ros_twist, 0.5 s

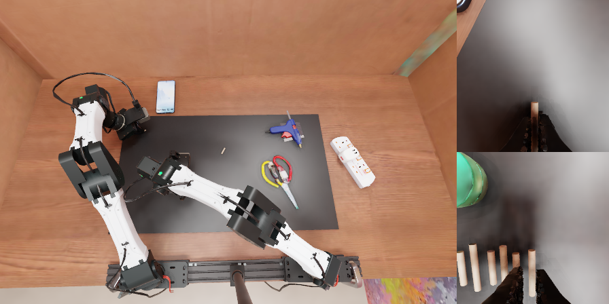R 284 174 28, 19 -2 -98, -2 -100 1, 8. L 500 349 20, 17 -38 -91, -90 -44 2, 4. Camera 80 33 853, 36 -2 -93, -3 -100 1

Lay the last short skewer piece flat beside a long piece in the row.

right_twist: {linear: {x: 0.071, y: -0.075, z: 0.042}, angular: {x: 0.00, y: -0.14, z: -0.29}}
right_gripper: {position: 0.030}
left_twist: {linear: {x: -0.121, y: -0.037, z: 0.116}, angular: {x: 0.00, y: -0.05, z: 0.65}}
left_gripper: {position: 0.000}
